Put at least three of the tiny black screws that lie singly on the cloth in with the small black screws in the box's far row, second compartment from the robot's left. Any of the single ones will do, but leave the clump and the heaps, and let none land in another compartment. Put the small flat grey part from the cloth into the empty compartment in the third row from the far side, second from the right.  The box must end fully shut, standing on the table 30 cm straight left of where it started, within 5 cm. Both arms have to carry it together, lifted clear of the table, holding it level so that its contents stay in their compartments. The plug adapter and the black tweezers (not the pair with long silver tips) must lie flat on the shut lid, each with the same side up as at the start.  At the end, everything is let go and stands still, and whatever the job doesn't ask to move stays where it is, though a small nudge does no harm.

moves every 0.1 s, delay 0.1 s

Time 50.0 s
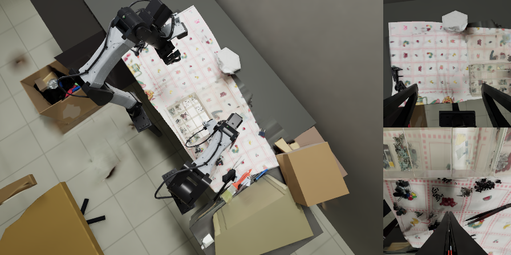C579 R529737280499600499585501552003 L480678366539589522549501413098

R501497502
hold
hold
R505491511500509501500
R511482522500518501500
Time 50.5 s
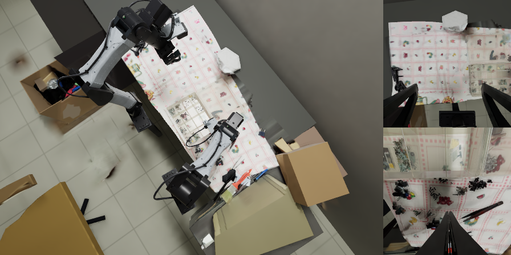C579 R529736280499600499586501552003 L480678366539589522549501413098

R512486551501540500500
R508499569499559502500
R487510579498572504500
R473512579498580504500
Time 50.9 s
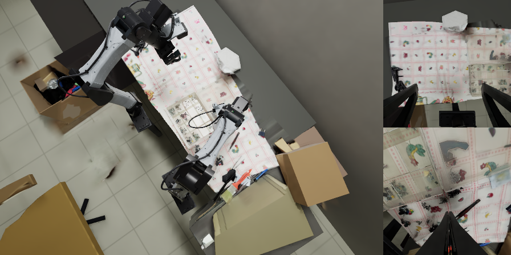C579 R532729304500600502600500502003 L480678366539589522549501413098

R453512570498584504500
R440512563499587503500
R439519542498579503500
R442524527497571503500
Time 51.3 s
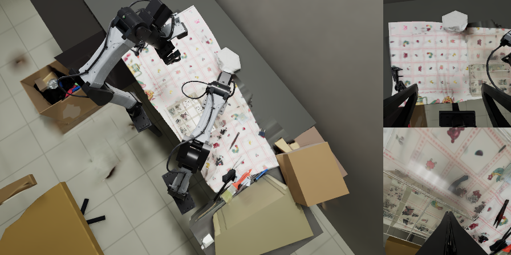C579 R518729321500600503583502445003 L480678366539589522549501413098

R462534512496551503500
R484543504496532502500
R496547495494518501500
R498544490492510501500
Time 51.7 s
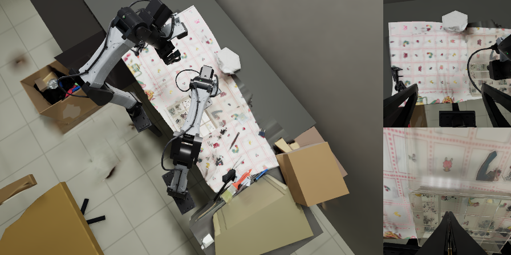C579 R508735326499600506556505417003 L480678366539589522549501413098

R499536490493506501500
R500531491493504500500
R500527491493502500500
R500526492494502500500
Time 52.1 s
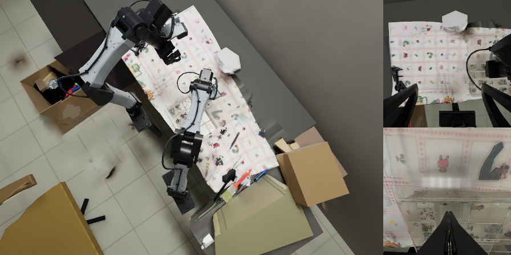C579 R508739326498600505553505415003 L480678366539589522549501413098

R500525492494502500500
R500524491493502500500
R500522491493501500500
R500523491494501500500
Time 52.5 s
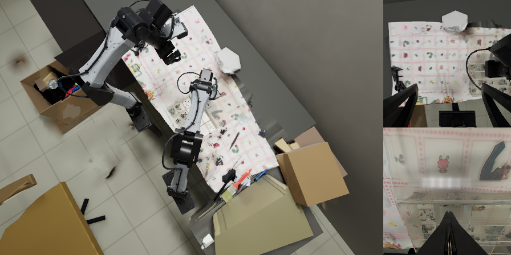C579 R508740326498600504553504415003 L480678366539589522549501413098

R500519492495501500500
R501511495497501499500
R502503499
R502500500
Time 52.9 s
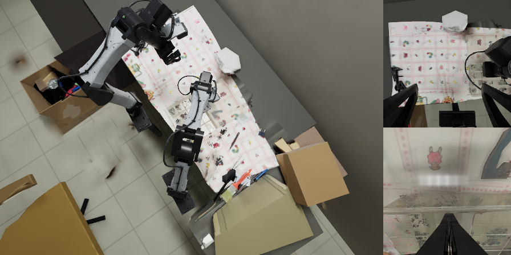C579 R507745323497600500552501414003 L480678366539589522549501413098

R502500500
hold
hold
hold
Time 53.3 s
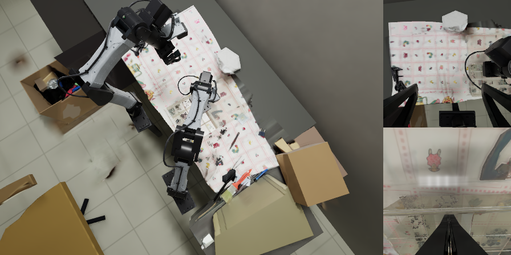C579 R508745323498600500552500414003 L480678366539589522549501413098

hold
R500499500500500500520 L503507500496501499460
R500498500500500500520 L507513500492502498460
R500490500500500500511 L514527499483504497460
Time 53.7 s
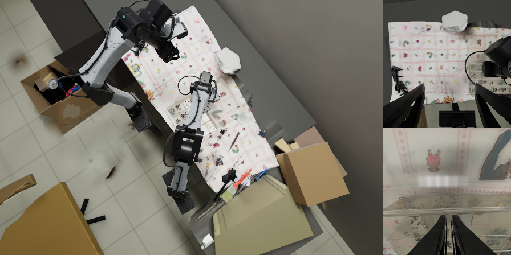C579 R508745323499600500552500414021 L480679366539589521549499413059

R500482500 L520537499476505496477
R500469502 L524542497472507494490
R502456507503500500500 L526541495471508492500
R509459504505498499500 L526538493471508491500
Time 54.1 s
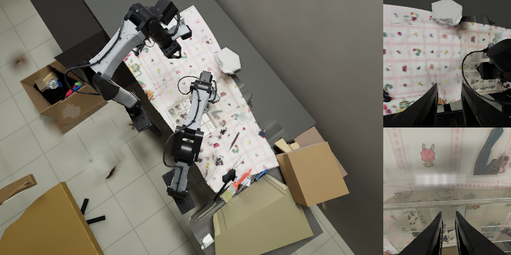C579 R507740321498600495552497414022 L486692367540591497547477415037

R515468499506496499500 L526537492471508490500
R530476479505490499500 L526537493471507490500
R546477463505485499500 L526536493471507489500
R554478453505481499500 L526535493471506489500
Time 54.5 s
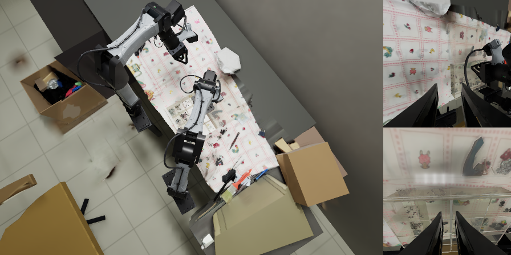C579 R515737315497600495555497417022 L492706367543585469542451424037

R555481452506477499500 L525534493472506489500
R552484452505475499500 L525534493474505489500
R551485452504473498500 L525533493475504489500
R552488453504473498500 L524532493477503489500
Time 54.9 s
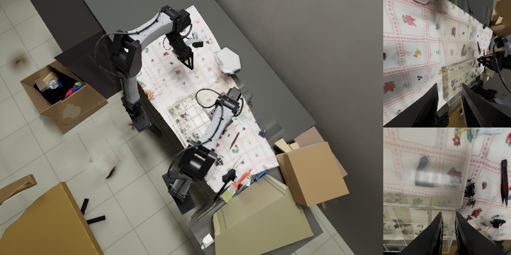C579 R536736296496600496569500428022 L500722365545568442536427441037

R552490453504472498500 L525532493479503489500
R544503460504475498500 L525530491482502489500
R535514468504477498500 L526528492485501489500
R517521482503483498500 L526523489488501490500
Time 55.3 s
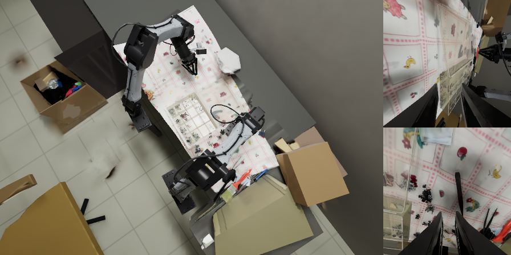C579 R550740283497600498580501440022 L504733363547556431532417454037

R506524493502488499500 L525521486489501492500
R499522498501492500500 L523518484492500493500
R498520500501495501500 L520516483493500494500
R497515500500496502500 L514512482492499497500
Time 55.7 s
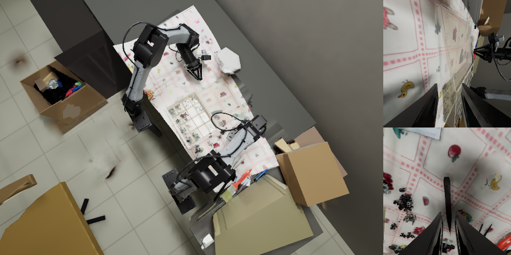C579 R552748281500600500584500446022 L511741360548550428525413457037

R498511500500497502500 L510512482492498499500
R499506501 L506507487493498500500
R499503501 L504503490493498501500
R498501501 L503501493494498500500
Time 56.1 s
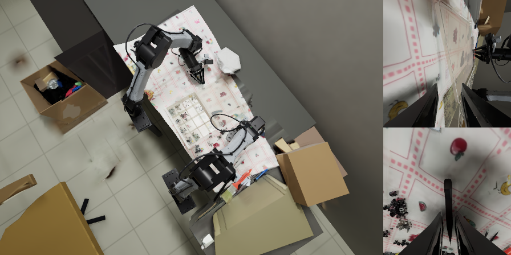C579 R552750281499600499585501447022 L513744357548548427524412458037

L502501494494498500500
L502501494494499500500
L502501494494499499500
L502501495496499499500
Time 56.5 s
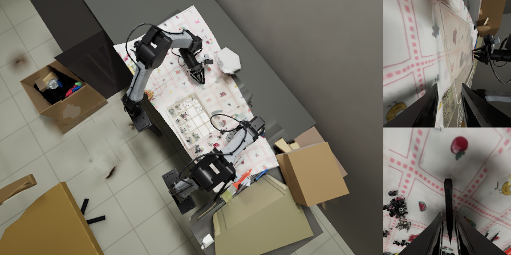C579 R552751281499600499585501448022 L513744357549547426525412461037

L501500496
L501499498
hold
hold
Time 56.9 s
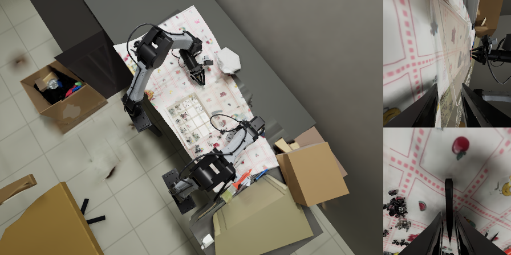C579 R552751281499600499586501449022 L514744355550544425525410463037

hold
hold
R500500500501500500495 L504502493
R500500500501500500495 L508503486
R500500500500500500495 L512497480497500500500
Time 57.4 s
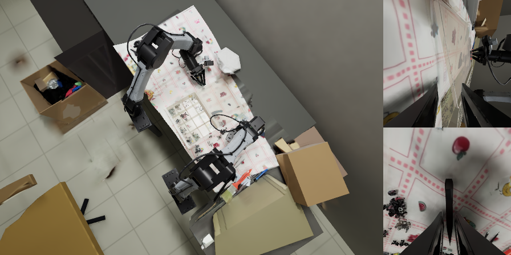C579 R552751281499600499586501449017 L515747352549544425524410463037

R500499501500500500495 L515489480495500498500
R501499501500500500495 L515470492495503487500
R501499501500500500495 L514456503494506478500
R501498501500500500495 L513453511503510467500
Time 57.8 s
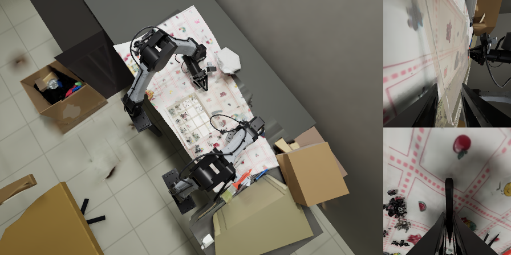C579 R552751281499600499586501449010 L518739347547534418520406472037

R501498501501500500495 L513461512513511457500
R501499501501500500495 L506465509519511454500
R501499501501500500495 L501467507522510454500
R501491501500501500495 L496468506524509455500
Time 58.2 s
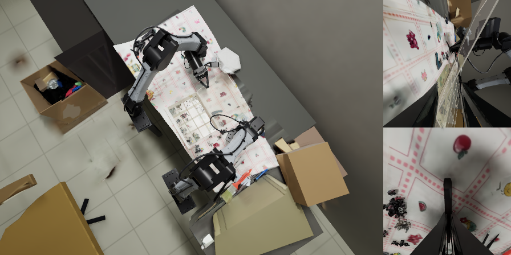C579 R552751281498600499586501449008 L519731347547525416482409463037

R501484500500501500508 L493466503526509457500
R503472502 L487460500527508458500
R506463505503500497500 L483456496528508459500
R508457506504500496500 L478458493529508461500
